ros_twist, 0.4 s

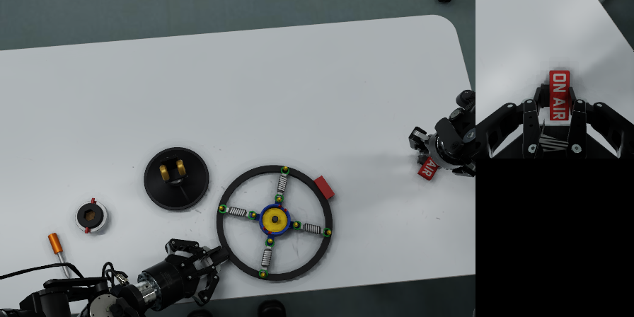R 411 -417 22, 12 -11 -99, -67 -74 0, 41. L 271 38 21, 34 -75 -57, 91 41 0, 21. Camera 159 14 1044, 28 -4 -96, -13 -99 0

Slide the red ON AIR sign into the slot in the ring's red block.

right_twist: {linear: {x: 0.000, y: 0.001, z: 0.053}, angular: {x: 0.00, y: 0.00, z: 0.00}}
right_gripper: {position: 0.000}
left_twist: {linear: {x: 0.000, y: 0.000, z: 0.000}, angular: {x: 0.00, y: 0.00, z: 0.00}}
left_gripper: {position: 0.000}
